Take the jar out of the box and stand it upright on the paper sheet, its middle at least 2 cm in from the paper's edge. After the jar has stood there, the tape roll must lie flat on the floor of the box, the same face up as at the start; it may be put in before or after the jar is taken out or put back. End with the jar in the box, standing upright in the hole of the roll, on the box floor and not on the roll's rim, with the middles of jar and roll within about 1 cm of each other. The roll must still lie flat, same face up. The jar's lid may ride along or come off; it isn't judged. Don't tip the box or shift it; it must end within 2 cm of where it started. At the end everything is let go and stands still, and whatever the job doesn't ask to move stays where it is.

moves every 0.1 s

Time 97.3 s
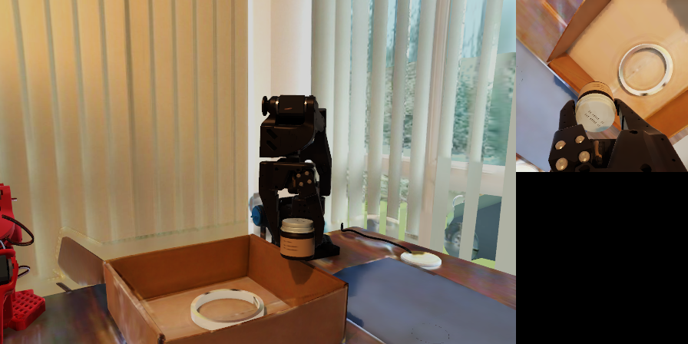C509 R514544376498600491403500523041

R473502500499509501490
R469507501501510500490
R468508501501511500490
R472513500502511499490
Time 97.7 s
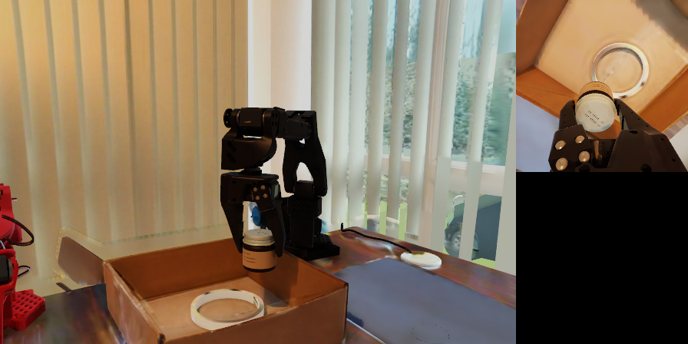C509 R502548377498600496407500538041

R476517500503510499490
R479517501503509498490
R485508499500506500490
R491508498499504501490
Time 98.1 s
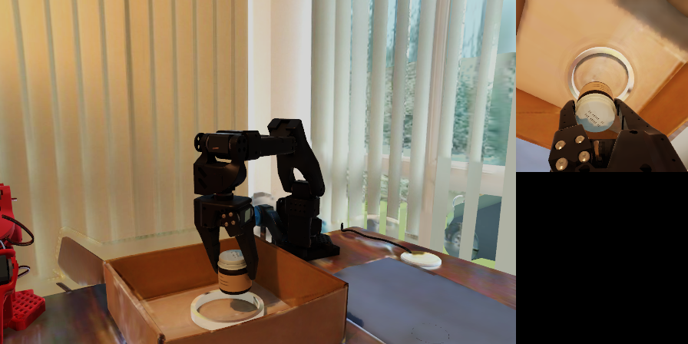C509 R495555378502600502412500547041

R495509498498503501490
R496510499499504501490
R497508499499503501490
R497505498499503501490
